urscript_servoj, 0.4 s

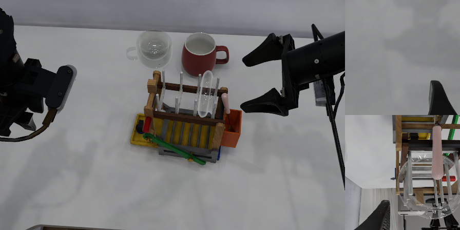R joints -1 117 -68 63 60 56, 374 -136 234, 8 77 -64, -99 10 1, 99. L joints -10 104 -59 6 48 79, 310 254 188, 0 5 -100, -100 9 0, 29. Camera 8 -16 694, 54 3 -84, 5 -100 0
servoj([-0.0186, 2.0347, -1.1793, 1.0972, 1.0397, 0.9706]) # right
rq_move(3) # right
servoj([-0.1824, 1.8213, -1.0254, 0.1001, 0.8366, 1.3806]) # left
rq_move(180) # left

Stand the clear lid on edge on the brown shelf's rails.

servoj([-0.1473, 1.9803, -1.1628, 1.0130, 1.1328, 0.9594]) # right
rq_move(0) # right
rq_move(179) # left
